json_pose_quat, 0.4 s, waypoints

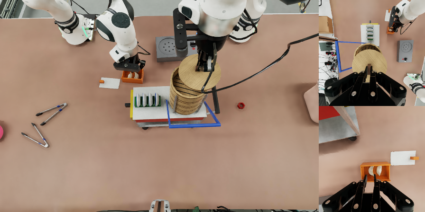R 296 -129 83, 0 0 -100, -12 -99 0, 27. L 516 149 453, 0 1 -100, -100 -3 0, 13. Camera 829 27 933, -35 -2 -94, 0 100 -2
{"right": {"position": [0.296, -0.129, 0.083], "rotation": [0.002, 0.998, -0.059, -0.001], "gripper": 0.027}, "left": {"position": [0.516, 0.149, 0.453], "rotation": [0.003, -0.716, 0.698, 0.005], "gripper": 0.013}}

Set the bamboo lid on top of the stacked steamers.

{"left": {"position": [0.526, 0.139, 0.444], "rotation": [0.000, -0.721, 0.693, 0.002], "gripper": 0.000}}
